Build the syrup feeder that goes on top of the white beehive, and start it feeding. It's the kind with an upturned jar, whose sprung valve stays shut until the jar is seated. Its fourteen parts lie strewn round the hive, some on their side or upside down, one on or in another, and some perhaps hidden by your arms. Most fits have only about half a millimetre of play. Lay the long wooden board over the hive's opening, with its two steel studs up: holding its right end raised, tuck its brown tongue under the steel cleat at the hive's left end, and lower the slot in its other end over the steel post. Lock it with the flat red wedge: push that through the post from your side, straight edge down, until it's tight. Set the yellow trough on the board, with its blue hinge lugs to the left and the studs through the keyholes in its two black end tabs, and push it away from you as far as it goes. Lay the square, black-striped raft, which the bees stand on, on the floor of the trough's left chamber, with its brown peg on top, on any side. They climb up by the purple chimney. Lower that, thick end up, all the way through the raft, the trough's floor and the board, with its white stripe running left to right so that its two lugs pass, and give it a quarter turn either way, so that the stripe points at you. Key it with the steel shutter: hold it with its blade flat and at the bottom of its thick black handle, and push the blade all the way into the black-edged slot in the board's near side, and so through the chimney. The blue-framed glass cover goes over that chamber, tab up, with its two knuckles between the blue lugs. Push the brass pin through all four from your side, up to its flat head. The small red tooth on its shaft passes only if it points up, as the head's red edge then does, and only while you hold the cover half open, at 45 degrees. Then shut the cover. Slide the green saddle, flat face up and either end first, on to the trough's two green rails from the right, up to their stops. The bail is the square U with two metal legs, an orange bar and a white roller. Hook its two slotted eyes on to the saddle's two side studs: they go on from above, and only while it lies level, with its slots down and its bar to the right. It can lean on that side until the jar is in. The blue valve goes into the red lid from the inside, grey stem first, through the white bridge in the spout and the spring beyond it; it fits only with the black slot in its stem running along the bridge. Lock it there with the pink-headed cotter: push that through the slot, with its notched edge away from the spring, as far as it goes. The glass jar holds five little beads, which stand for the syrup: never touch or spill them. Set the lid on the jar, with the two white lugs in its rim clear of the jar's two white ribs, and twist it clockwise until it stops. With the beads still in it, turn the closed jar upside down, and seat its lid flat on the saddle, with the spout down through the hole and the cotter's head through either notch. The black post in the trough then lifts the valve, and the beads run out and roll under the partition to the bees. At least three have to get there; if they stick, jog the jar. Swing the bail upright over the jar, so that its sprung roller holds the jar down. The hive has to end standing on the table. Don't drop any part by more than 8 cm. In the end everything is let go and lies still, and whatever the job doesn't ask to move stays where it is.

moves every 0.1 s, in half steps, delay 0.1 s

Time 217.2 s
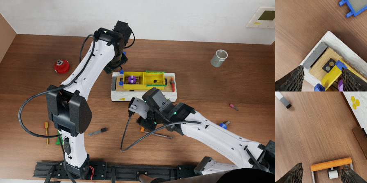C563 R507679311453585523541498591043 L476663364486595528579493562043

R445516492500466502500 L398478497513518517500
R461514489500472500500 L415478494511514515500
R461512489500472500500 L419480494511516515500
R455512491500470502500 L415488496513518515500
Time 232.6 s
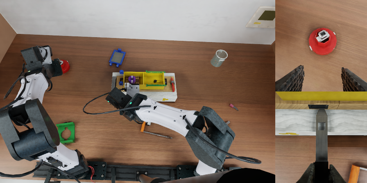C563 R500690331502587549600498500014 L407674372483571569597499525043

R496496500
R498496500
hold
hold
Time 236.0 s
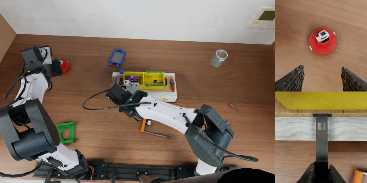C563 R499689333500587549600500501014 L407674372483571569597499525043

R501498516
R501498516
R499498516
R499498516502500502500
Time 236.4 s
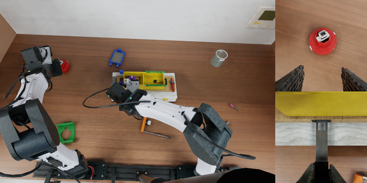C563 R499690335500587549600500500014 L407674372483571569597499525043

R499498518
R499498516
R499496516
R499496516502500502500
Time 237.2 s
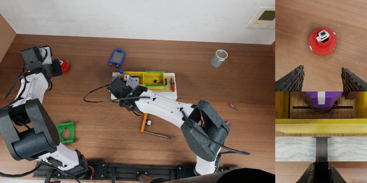C563 R499690340500586551600500500014 L407674372483571569597499525043

R499496518
R499496518
R499496518
R499496518
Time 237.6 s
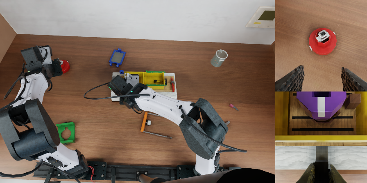C563 R499690343500586551600500500014 L407674372483571569597499525043

R499496518
R499496516
R499496514
R499496514
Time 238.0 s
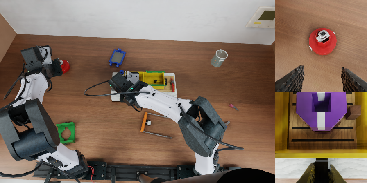C563 R499690345500586551600500500014 L407674372483571569597499525043

R499494514
R499494514500502504500
R499494510
R499494508
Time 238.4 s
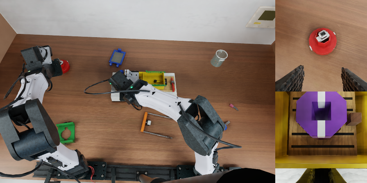C563 R499690347500586551600500500014 L407674372483571569597499525043

R499494508
R499494510
R499494508
R499494508
R499496508
R499496508
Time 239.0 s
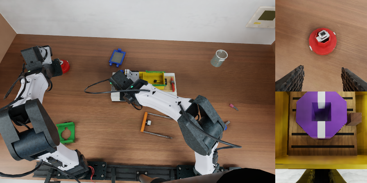C563 R499690347500587550600500500014 L407674372483571569597499525043

R499496508
R499496508
R499496508
R499496508
R499496508
R500498504502500500490
R500500500500500500490
R500500500500500500517
R500500500500500500517
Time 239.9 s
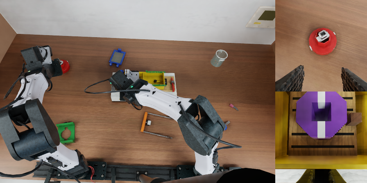C563 R499690347500586550600500500016 L407674372483571569597499525043

R500502498500500500512
R498504494
R498504494
R498504494
R497500490 L525506516502506500500
R497496488 L552514530506512502500
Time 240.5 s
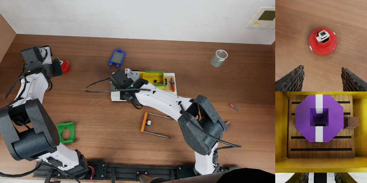C563 R499689347500586551600500499029 L407674372483571569597499525043

R497492484 L571524539506514500500
R497492484 L564534525498512498500
R497488482 L562544526496510496494
R497484480 L564554531498512496494
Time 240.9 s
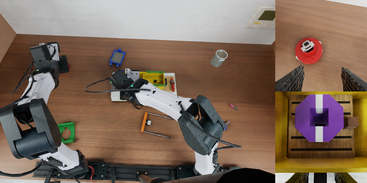C563 R499689347500586551600500499029 L415672378487565574598500518043

R498480478 L579564536498514496500
R499478480 L562562522494510496500
R498468472 L560558522492510497500
R498458466 L564554527496510498500
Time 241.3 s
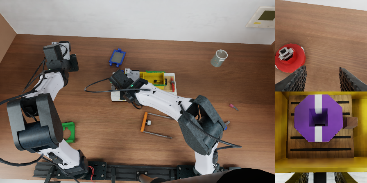C563 R499689347501586551600500499029 L425675384492562578599499510038

R495448460 L579558538498514498500
R491452465 L560552526496510496500
R497458462506490506500 L558552526494510496494
R503464456512486505500 L563546534498512498494
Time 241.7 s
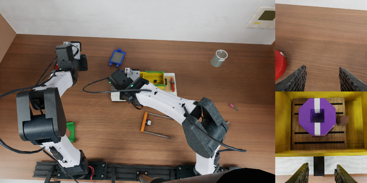C563 R499684346501585552600500498029 L435680389498561579600499504036

R512472443516480503500 L579548542500516500500
R516488445508482495500 L563536536500512500500
R520498446508480493500 L559526540502510500500
R520502448512480495500 L564518550506510500500
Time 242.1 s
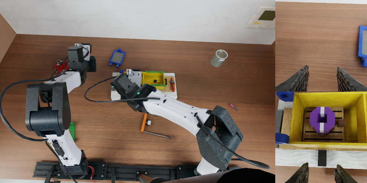C563 R499678343493579561600506504029 L445686392504561579600498496032

R524500442516476495500 L578524556508514499500
R518500449510480493500 L561526542504512500500
R520504448509480491500 L559530540502512500494
R520506448514478493500 L565526545506512500494
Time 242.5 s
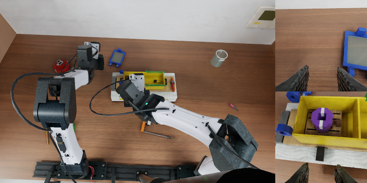C563 R501675340486571569599508511029 L454689398509558581599499490031

R524506442516476493500 L582528554508516499500
R520508450509480489500 L567528539502514500500
R518508451509478489500 L565530537502514500500
R518510451514478493500 L567526545506514500500
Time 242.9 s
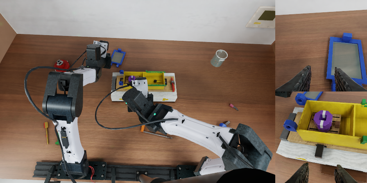C563 R503673336480563575598508519029 L464692404514556582599499483027

R520510446514476493500 L580530548506516500500
R516514451509480489500 L571532535502514500500
R516516451509478489500 L553534536500510500500
R516516451511478491500 L537530541502508500500
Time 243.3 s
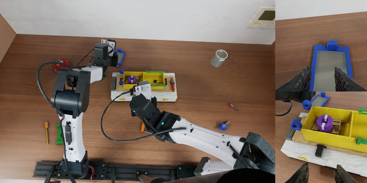C563 R505670333474555580596508526029 L472694409519553582598499478027

R518516451511478491500 L531530542502506500500
R515518455509478491500 L531534534
R509524459505482490500 L530528526
R509526459503482490500 L527522516
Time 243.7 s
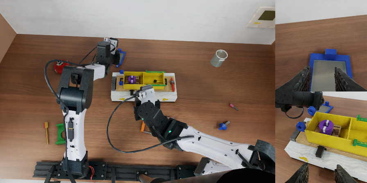C563 R507668330468545583594506533029 L475697415520552583597500477027

R507524457505480490500 L523518510
R509522457505480492500 L521520509
R507522457507478491500 L519520507
R507526457505478492500 L519522507
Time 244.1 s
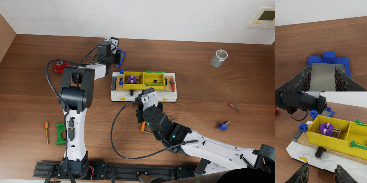C563 R508666328464540585593504537029 L475697416520552583597500477027

R505528458503478490500 L516520503
R499532462499480490500 L510510501
R496532466495484490500 L504502502
R494534468493484490500
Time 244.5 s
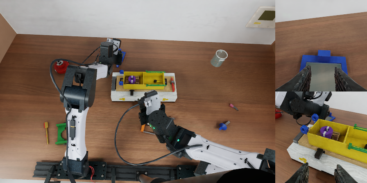C563 R510665327461534586591502540029 L478700416521553582597500476027

R494534468493486490500
R496534468493486490500
R496534470493486492500
R498528476493490492500
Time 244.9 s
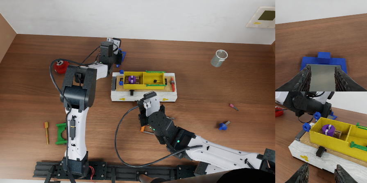C563 R509666325460534585591501542029 L478699417521552583597500475027

R497518484496492496500
R497508492
R500504496
hold
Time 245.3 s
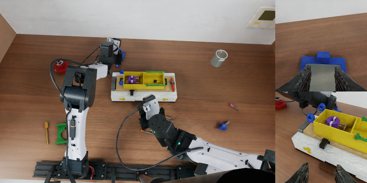C563 R509669323457538582589500546029 L478699417522552582597500475027

hold
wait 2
L500504506
L503508510
L503510514
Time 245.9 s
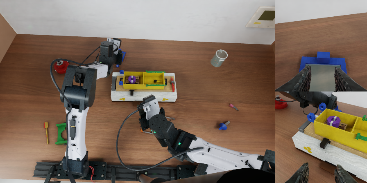C563 R509669322457538582588500547029 L478700417522552582597500475027

L503508514
L505506514
L505506514
L505504510
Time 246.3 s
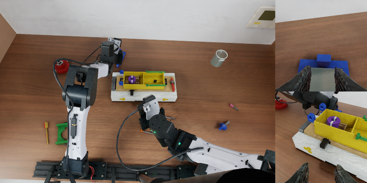C563 R509669322457537582588500547029 L478702419522553582597500475027

L502502506
L502498502
L502494502
L502494502
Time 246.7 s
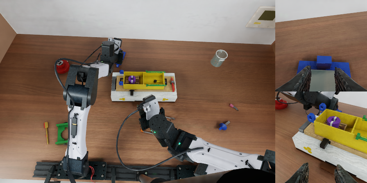C563 R509669322457537582588500547029 L479703420522553582597500475027

L502496502
L502496502
L502496502
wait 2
L502500500
L502502502
L500504504
L500504506
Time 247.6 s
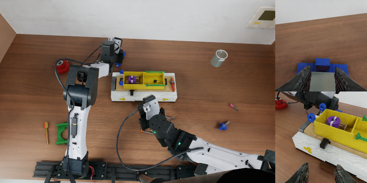C563 R509669322457537582588500547029 L479702421522552582597500475027

L500508506
L500510504
L500510506
L501512508
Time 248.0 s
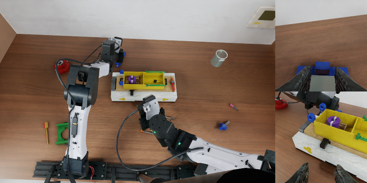C563 R509669322457537582588500547029 L479702422522552583597500475027

L501512512
L501514514
L501510510
L501512508
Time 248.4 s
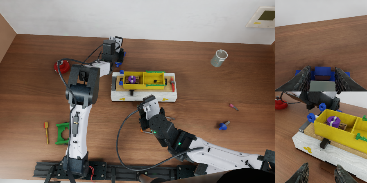C563 R509669322457537582588500547029 L480703423522552582597500475027

L501510510
L501510508
L500510504
L498506500
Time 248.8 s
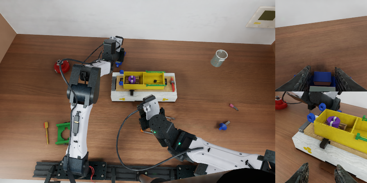C563 R509669322457537582588500547029 L480704425522552583597500474027

L498504500
L498504500
L498504500
L498504500
L498504500
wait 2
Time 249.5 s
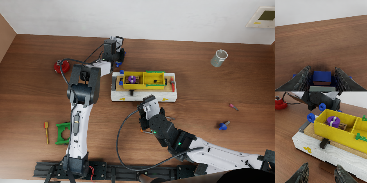C563 R509669322457537582588500547029 L480705425522552582597500474027

hold
hold
L500500500500500500474
L500500500500500500474
L500500500500500500483
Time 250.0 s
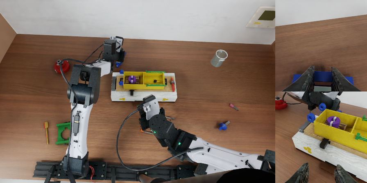C563 R509669322457537582588500547029 L480705425522552582597500474018

L500500500500500500483
L500500500500500500483
L500478500
L498456498
L498434498
L498412498
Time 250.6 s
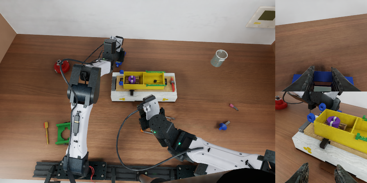C563 R509669322457537582588500547029 L480705425522554581597500474018

L498414500506500500490
L501416508512500499490
L501416512516500499490
L501416512516500497490
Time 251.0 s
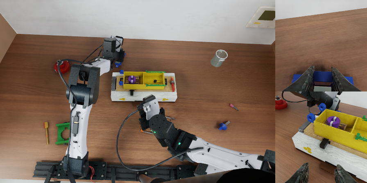C563 R509669322457537582588500547029 L480705423521559578597499474018

L501418512516500497490
L501418512516500497490
L501424510514500497490
L501446508510500499490
L500474504
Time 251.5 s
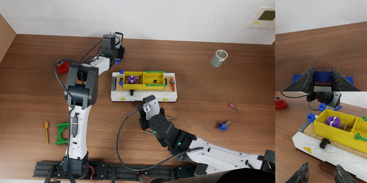C563 R509669322457537582588500547029 L480696424522554581597499474018

hold
L498510498
L498510498
L498510498
L500510498
L500510498
L500508498
L500508498
L500508498
L500508498
L512470471500516500490
L524434444500532500490
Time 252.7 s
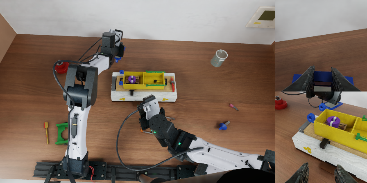C563 R509669322457537582588500547029 L480693425522553582597500474018

L536406419500546498490
L546384412504554496490
L553394406506558496490
L557420400502560498490
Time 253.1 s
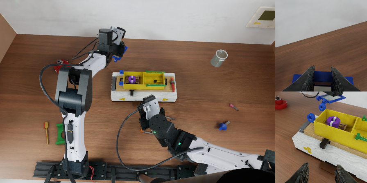C563 R509669322457537582588500547029 L485681416534553578591501459018

L555450402498558498490
L551462408498556498490
L543472425500548496490
L543472423500546496490
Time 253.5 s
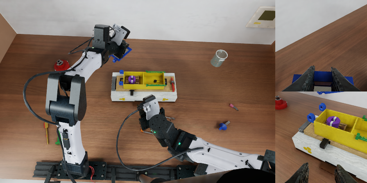C563 R509669322457537582588500547029 L492668402555552565576501435018

L542472415500548496490
L537476423500542496490
L542472421502546494490
L548476412500550494490
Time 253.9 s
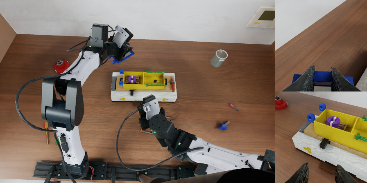C563 R509669322457537582588500547029 L497663393567552554562501421018

L543482423500544494490
L544476421504546494490
L546474414504550494490
L539474429504542494490
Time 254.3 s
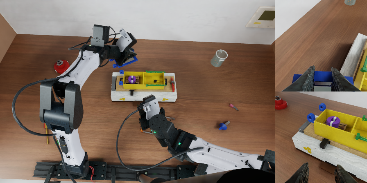C563 R509669322457537582588500547029 L502662382576553538545499411018

L543472429507544491490
L543470425509548489490
L538466437509540489490
L536468443511540489490
